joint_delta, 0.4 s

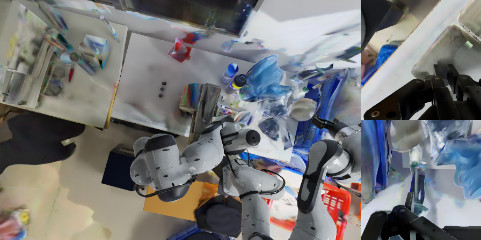R joints -10 -52 -26 -149 -7 126 -30, 341 -473 374, 49 0 -87, 0 100 1, 88. L joints -55 2 -10 -145 0 147 -17, 194 -165 72, 0 0 -100, 77 64 0, 14. Camera 145 144 1326, 8 1 -100, 18 -98 0

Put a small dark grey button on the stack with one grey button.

L498474499495493480503486
